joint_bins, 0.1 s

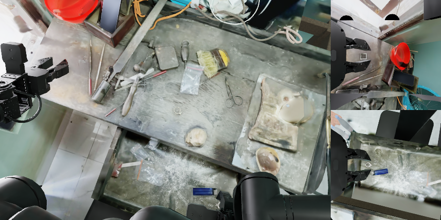R joints -74 -34 130 -134 -68 64 -24, 138 -146 -62, 1 1 -100, 96 27 1, 37. L joints 66 48 38 -123 72 22 21, 315 507 46, 64 19 -74, 28 -96 0, 40. Camera 158 56 828, 21 10 -97, 43 -90 0

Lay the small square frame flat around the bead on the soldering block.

128 128 128 128 129 128 128 88 127 128 126 129 127 127 127 97
